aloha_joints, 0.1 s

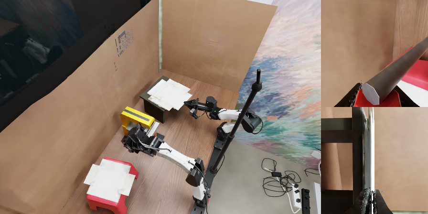R joints -20 56 14 38 -28 -90, 333 -290 233, 99 14 -4, 4 -1 100, 2. L joints -4 105 113 -48 -2 87, 514 218 334, 77 -3 -64, -64 1 -77, 29. Camera 106 617 1367, 26 -55 -79, -90 -43 0
[-0.071, 1.833, 1.972, -0.830, -0.032, 1.527, 0.32, -0.349, 0.983, 0.253, 0.660, -0.496, -1.568, 0.02]

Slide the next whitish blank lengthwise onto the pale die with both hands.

[-0.071, 1.833, 1.972, -0.830, -0.032, 1.527, 0.31, -0.349, 0.980, 0.288, 0.675, -0.479, -1.572, 0.00]
